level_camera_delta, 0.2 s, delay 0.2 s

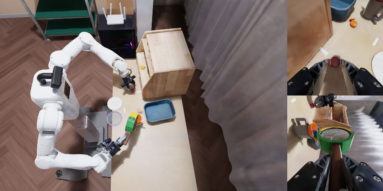R -97 1227 327, 70 0 71, 1 -100 -1, 24. L -87 1385 781, 35 87 -36, -72 0 -70, 33. Camera 1431, 1 89 46, 100 -1 0

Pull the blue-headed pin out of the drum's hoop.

R507484520476498507476 L481441486479497486501
